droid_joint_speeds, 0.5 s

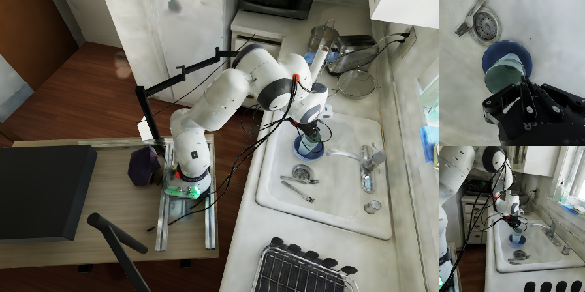R joints 14 35 8 -116 -18 160 3, 584 255 -29, 17 5 -98, -58 81 -6, 4. Camera 87 -469 981, 2 54 -84, 100 -4 0

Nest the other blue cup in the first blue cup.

[-0.01, 0.00, 0.01, 0.00, 0.00, 0.00, -0.01, 1.00]
